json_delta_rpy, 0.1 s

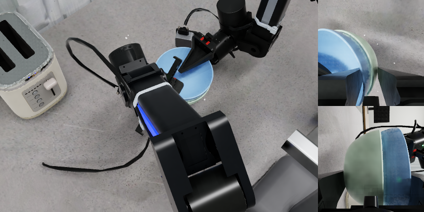R 323 -22 146, 3 100 -5, 4 5 100, 72. L 307 42 155, 7 -50 -86, -14 85 -51, 21. Camera 41 347 943, 31 -31 -90, -71 -70 0

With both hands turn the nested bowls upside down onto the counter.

{"right": {"position": {"x": 0.3, "y": 0.1, "z": -0.3}, "rotation": {"roll": -0.3, "pitch": -0.1, "yaw": -0.1}, "grip": 0.76}, "left": {"position": {"x": -0.1, "y": 0.0, "z": 0.3}, "grip": 0.00}}
